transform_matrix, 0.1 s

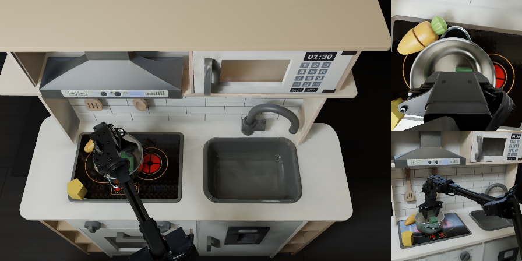R 388 169 65, 24 0 -97, 5 -100 2, 35. Camera 0 1 842, 49 -2 -87, -6 -100 -1
matrix: 0.970 0.048 0.237 0.388 0.051 -0.999 -0.005 0.169 0.237 0.016 -0.971 0.065; gripper: 0.035

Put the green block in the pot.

matrix: 0.980 0.025 0.197 0.386 0.025 -1.000 0.002 0.164 0.197 0.003 -0.980 0.056; gripper: 0.040
